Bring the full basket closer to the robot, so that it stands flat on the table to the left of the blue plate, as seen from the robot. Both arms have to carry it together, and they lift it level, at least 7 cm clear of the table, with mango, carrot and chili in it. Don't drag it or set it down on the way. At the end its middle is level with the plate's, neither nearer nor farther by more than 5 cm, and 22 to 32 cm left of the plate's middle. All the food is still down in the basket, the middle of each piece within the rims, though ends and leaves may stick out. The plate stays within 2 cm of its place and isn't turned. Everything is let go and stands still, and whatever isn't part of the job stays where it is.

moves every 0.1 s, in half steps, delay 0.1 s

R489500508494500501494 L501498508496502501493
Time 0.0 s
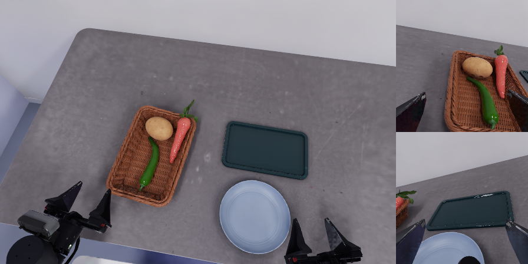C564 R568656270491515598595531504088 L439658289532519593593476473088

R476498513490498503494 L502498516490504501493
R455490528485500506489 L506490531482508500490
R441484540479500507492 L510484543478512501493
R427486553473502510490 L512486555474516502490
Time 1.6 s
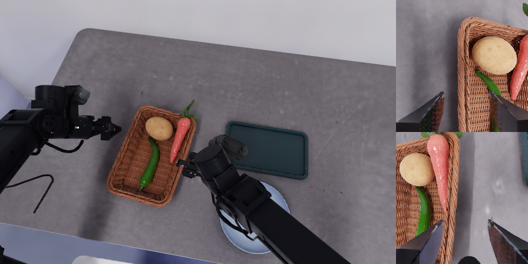C564 R502666308470580553587546480049 L443666332550580534587456476048

R473526512480500503500 L511522507480512499500
R491518505488500500500 L508512499488508498500
R498512502494500499500 L507508495494504497500
R504510501 L507506495
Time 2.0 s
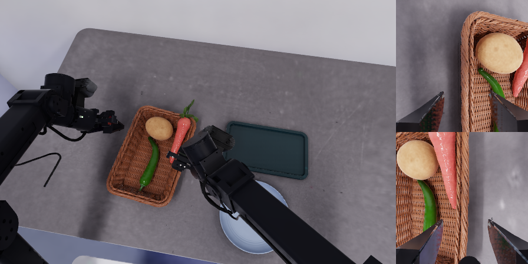C564 R496670310468584544586546476049 L443668335551583523586454477048

R505508503 L508506497
R505510503 L506504497
R505510503 L506504497
R502508502 L506504497
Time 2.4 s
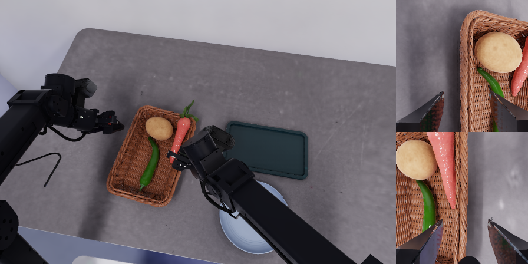C564 R496670310468584543586545475049 L443668334551583522585453477048

L504504497
hold
hold
hold
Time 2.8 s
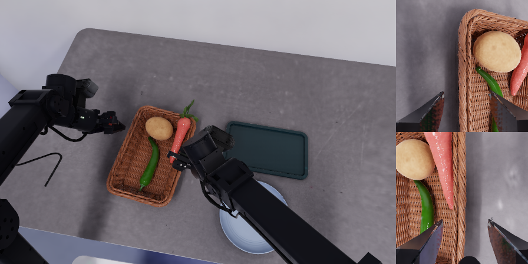C564 R496671310468585543586545475049 L444669334552583521585453476048

hold
R490512503 L506516497
R478524505 L509528495500502500500
R467540507 L518542496
R463546507 L522550499
R469544510 L524548499
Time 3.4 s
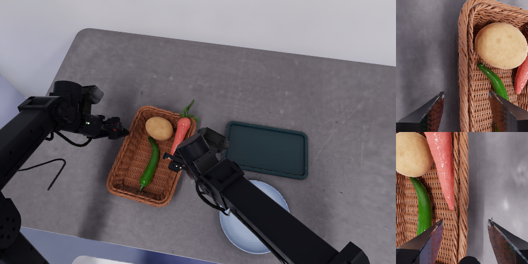C564 R493677311468585542586544475049 L446675332552583519584452475048

R475540510 L520542501
R481526509502504502485 L513528504502498502485
R485518506502504502485 L507522505503498504485
R491508505502502500470 L501510506503496504470
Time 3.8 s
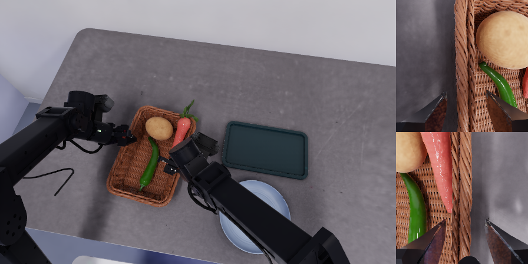C564 R489684312468585542586544475039 L450683331553583519584452475038

R495502505502502500477 L499506506502496502477
R498500502502502500475 L497502505502498502476
R500500500502502500484 L497500505500498502484
R500496500502502500485 L497494505500498502485
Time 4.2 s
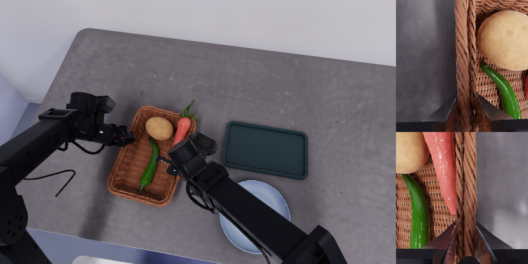C564 R488685312468585542586545475016 L451684331553583520584452475015

R500492500502502500485 L496490503500498502485
R500472500 L496472503
R502452500 L498452502
R503424495 L500424498
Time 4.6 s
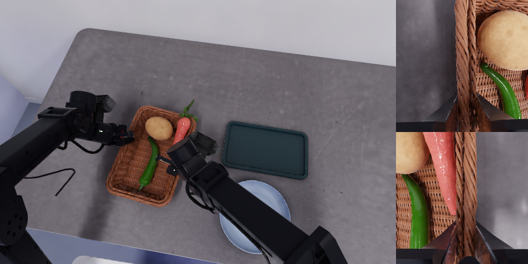C564 R487683312468585542586545474016 L451682331552583519585453475015

R505410489 L501410494
R507410479 L504408483
R508416473 L507416475
R508438471 L504438473
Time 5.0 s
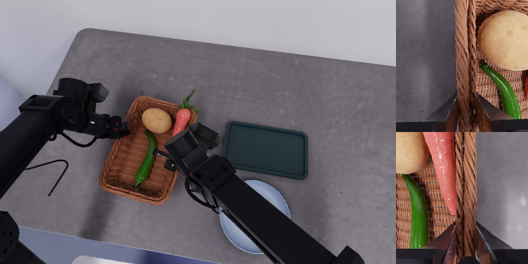C564 R488667310468585543586545475016 L451666329552583520584453475015

R507456475 L505456477
R504476485 L502476488
R503486495 L502486498
R502492500 L500492502
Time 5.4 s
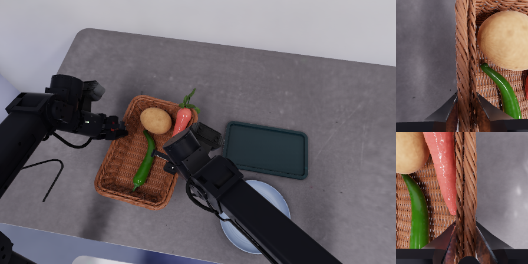C564 R489661307468585542586545474016 L452660325552583519585453475015

R502492500 L500492502
R502492500 L500492502
R502494500 L500492502
R500494500 L499494504
L498496502
hold
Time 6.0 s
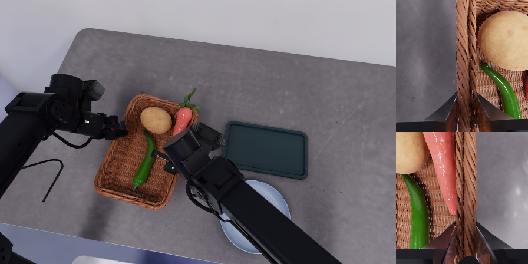C564 R489660306468585543586545474016 L452659325552583520585453475015

hold
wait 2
R504500487 L502500488
R508500473 L504500473
R513500450 L509500450
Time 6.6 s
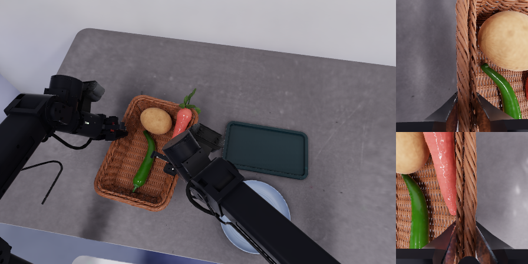C564 R489660305469585543586545474016 L453659324552583520585453475015

R515500433 L513502434
R518502415 L517502417
R521506406 L517506407
R519538421 L515538421
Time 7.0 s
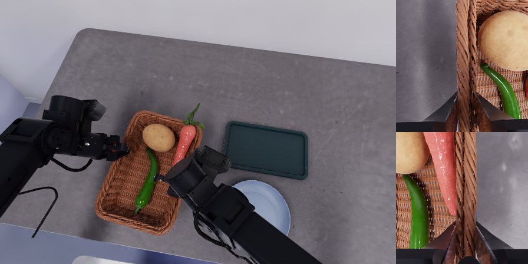C564 R492660290469585543586545475016 L455659309552583520585453476015

R516566439 L512566440
R508582471 L504582473
R505578495 L501576496
R503566508 L499566508506500501490
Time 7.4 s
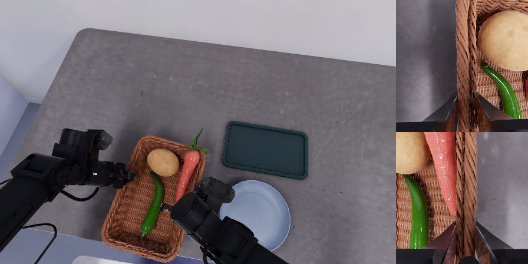C564 R494672279468585542586545475016 L458671298552583519585452477015

R503558508 L497558508
R503544508 L497542508
R503536506 L497534508
R503526506500500500504 L497524508504500501504
